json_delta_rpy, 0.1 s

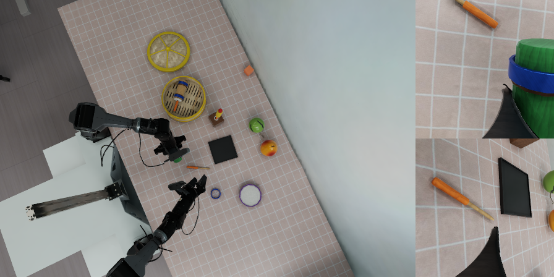R 352 -119 105, 68 45 -57, 68 -10 73, 63. L 297 45 96, -7 -32 -94, -100 -5 9, 38. Camera 407 -88 1199, 5 11 -99, 91 -42 0

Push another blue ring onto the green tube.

{"right": {"position": {"x": 2.6, "y": -10.7, "z": -4.4}, "rotation": {"roll": 1.9, "pitch": 4.0, "yaw": -6.4}}, "left": {"grip": 0.32}}
